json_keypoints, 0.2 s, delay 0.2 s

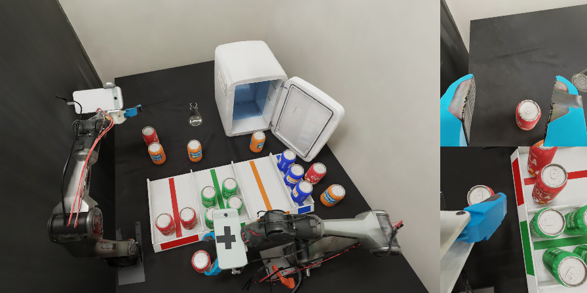R -22 15 165, -5 62 -78, 100 7 -1, 88. L 508 354 301, 82 8 -57, 9 -100 -1, 74. Camera -131 -11 971, 56 -2 -83, -1 -100 2
{"right": {"points": [-15.2, -59.3, 258.8, -75.5, 11.3, 165.6, 31.9, 19.2, 164.3]}, "left": {"points": [409.9, 344.7, 368.4, 512.5, 307.6, 299.8, 504.3, 401.0, 301.2]}}

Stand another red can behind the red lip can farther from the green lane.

{"right": {"points": [-23.0, -68.4, 245.8, -82.7, -6.5, 146.0, 25.6, 1.9, 145.7]}, "left": {"points": [409.8, 344.6, 368.4, 512.4, 307.4, 299.9, 504.2, 400.9, 301.2]}}
